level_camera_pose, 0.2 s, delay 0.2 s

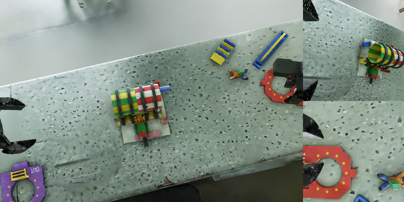R 490 947 343, 0 100 0, 16 0 99, 47. L -352 808 196, 52 82 24, 41 0 -91, 105. Camera 1018, 0 95 31, 100 0 0
R623737336500600500516500599047 L412702299552582524541500409105

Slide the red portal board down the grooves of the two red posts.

R623744336500600500516500599046 L412702299552582524540500409105
